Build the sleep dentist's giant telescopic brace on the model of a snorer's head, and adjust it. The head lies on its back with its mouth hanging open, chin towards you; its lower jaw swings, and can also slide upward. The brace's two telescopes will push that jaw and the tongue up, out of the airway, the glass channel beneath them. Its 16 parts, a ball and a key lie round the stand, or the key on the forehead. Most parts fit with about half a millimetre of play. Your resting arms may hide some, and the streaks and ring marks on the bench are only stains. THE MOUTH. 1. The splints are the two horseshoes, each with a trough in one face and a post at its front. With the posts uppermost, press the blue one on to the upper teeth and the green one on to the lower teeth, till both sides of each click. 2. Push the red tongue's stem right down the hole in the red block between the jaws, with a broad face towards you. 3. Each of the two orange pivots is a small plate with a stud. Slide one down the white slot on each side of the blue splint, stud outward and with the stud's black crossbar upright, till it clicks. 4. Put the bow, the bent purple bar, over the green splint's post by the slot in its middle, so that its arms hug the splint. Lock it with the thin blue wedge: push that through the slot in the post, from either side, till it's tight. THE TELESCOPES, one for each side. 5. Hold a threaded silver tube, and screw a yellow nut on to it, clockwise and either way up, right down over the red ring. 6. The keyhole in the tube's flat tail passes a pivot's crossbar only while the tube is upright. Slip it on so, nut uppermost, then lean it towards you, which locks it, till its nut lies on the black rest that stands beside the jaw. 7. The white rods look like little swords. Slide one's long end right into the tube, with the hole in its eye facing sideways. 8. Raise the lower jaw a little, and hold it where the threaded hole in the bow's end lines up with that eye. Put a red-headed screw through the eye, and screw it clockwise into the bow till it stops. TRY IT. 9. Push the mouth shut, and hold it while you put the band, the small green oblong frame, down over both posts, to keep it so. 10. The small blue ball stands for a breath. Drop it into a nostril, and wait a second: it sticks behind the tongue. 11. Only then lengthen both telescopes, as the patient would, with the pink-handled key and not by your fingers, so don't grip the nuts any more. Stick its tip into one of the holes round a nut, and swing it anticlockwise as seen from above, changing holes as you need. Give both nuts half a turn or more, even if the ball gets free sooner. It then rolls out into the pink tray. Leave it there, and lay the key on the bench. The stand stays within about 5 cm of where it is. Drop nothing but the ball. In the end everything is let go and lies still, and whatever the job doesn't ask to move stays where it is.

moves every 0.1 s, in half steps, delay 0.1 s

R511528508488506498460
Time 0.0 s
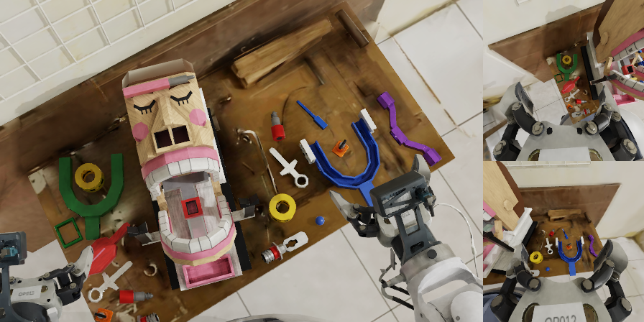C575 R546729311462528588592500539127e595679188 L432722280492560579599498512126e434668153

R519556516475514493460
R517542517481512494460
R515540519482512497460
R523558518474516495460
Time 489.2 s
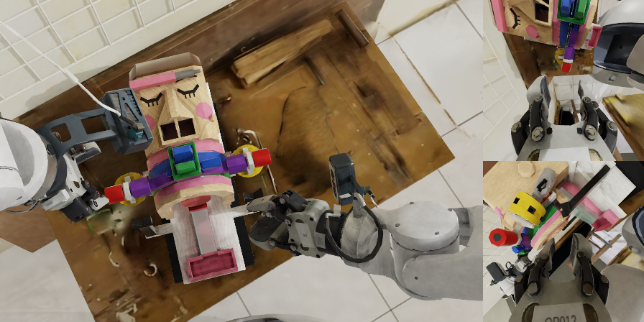C575 R503725292420553527521567429028e620649267 L455695296524596514544502410054e390613229

R522530504489508482500e501506494 L439512481501484492500
R523534506488508479500e498508498 L468506488500492498500
R533546506483510472500 L491502494
R537550511483512470500
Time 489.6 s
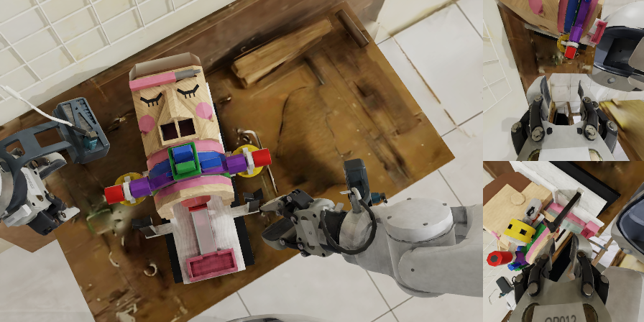C575 R509733292432568526526556421028e620650267 L446696293527595517551501414054e386615220

R536548513483512470500
R536548513483512468500
R536548515483512468500
R534548512483512470500
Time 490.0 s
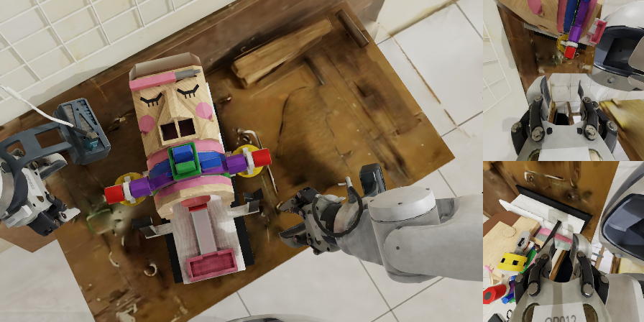C575 R518745294454586520529536411028e616652270 L446696293527595517551501414054e386615220

R536548513483512470500e472522511
R536548513483512470500e470526511
R537550511483514470500
R521530508491508482500
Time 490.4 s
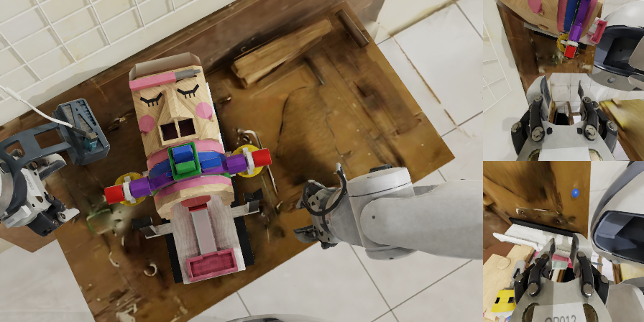C575 R525754296473595513527521406028e611655273 L446696293527595517551501414054e386615220

R517526507491506484500
R524530504487506481500
R521530508489506482500
R513516508496504489500
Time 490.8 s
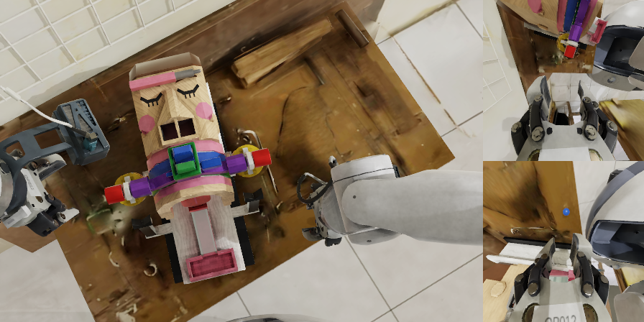C575 R530761296486599507523510403028e605658275 L446696293527595517551501414054e386615220

R509512506496504491500
R511514504494504491500
R509514504494504491500
R509510504495502493500
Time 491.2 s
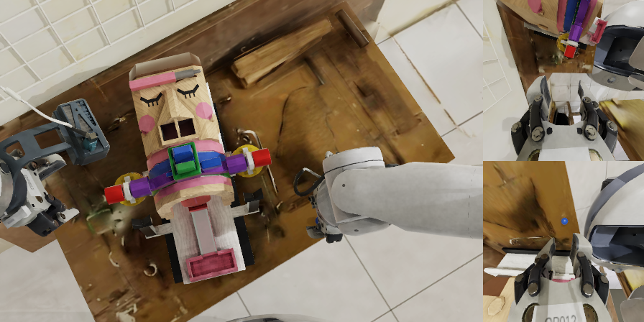C575 R532764297493600503521505402028e602659276 L446696293527595517551501414054e386615220

R508510503495502493500
R510510502495502493500
R508510501495502493500
R508508501497502493500
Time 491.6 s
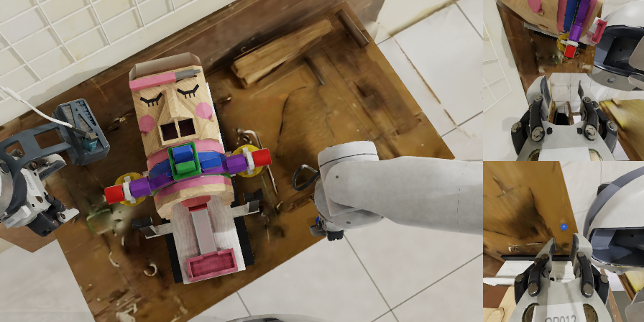C575 R535766298499600500518500402028e599661277 L446697293527595517551501414054e386615220

R502504500
hold
hold
hold
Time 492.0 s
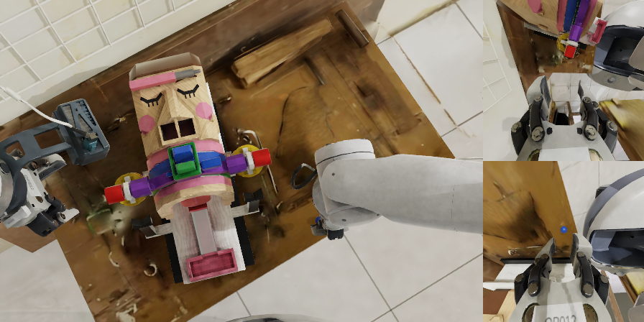C575 R535767298500600500518500402028e598661277 L446697293527595517551501414054e386615220

R498518498
R496532497
R499536496
R501526496
R500520498
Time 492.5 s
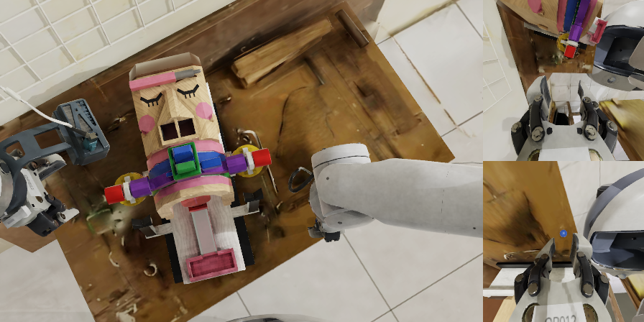C575 R534772298500600500518500402028e596663277 L446697293527595517551501414054e386615220

R500518500
R500516498
R500516498
R500516498
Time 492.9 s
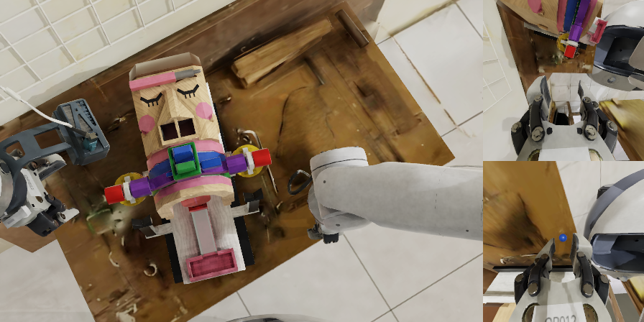C575 R534776297500600500518500402028e594665276 L446697293527595517551501414054e386615220

R502516500
R502512500
R500506498
hold
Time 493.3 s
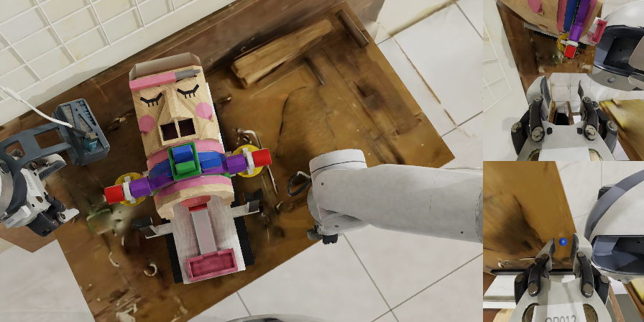C575 R534778298500600500518500402028e593666276 L446697293527595517551501414054e386615220

hold
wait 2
R500500500498500502477
R500500500498500502477
R502500502500500500487
